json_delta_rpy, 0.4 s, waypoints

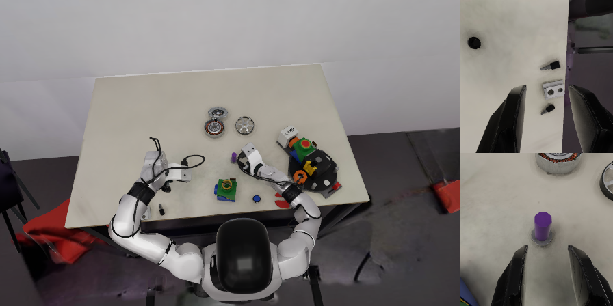R 419 -44 80, 69 51 -51, 59 -80 1, 36. L 268 222 200, 0 -1 -100, -100 3 0, 35. Camera -100 35 1049, 49 -3 -87, -5 -100 0

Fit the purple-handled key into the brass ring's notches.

{"right": {"position": {"x": 8.0, "y": 10.7, "z": 1.8}, "rotation": {"roll": 0.8, "pitch": -0.7, "yaw": 0.1}, "grip": 0.43}, "left": {"position": {"x": 1.0, "y": -0.8, "z": 2.0}, "rotation": {"roll": 0.1, "pitch": -0.3, "yaw": -0.6}}}
